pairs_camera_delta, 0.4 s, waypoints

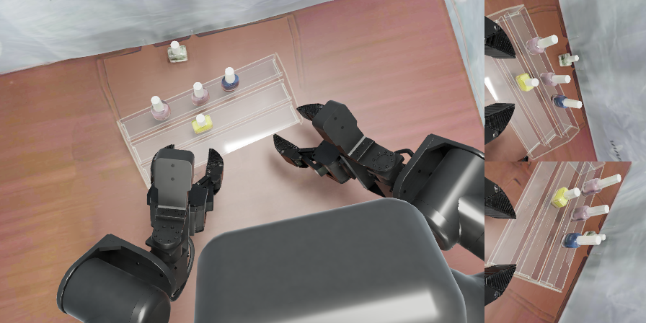R 87 -61 1055, -54 -35 76, 65 -75 12, 57. L -84 -9 986, 7 -58 81, 100 10 -2, 56. Camera 1137, 0 -16 -99

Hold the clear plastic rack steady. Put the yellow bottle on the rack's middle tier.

R: position x=+2 y=+2 z=-1 rotation rx=-0.1 ry=+0.3 rz=-0.1 grip=+3 | L: position x=-1 y=+2 z=-1 rotation rx=-0.1 ry=+0.0 rz=-0.1 grip=+1
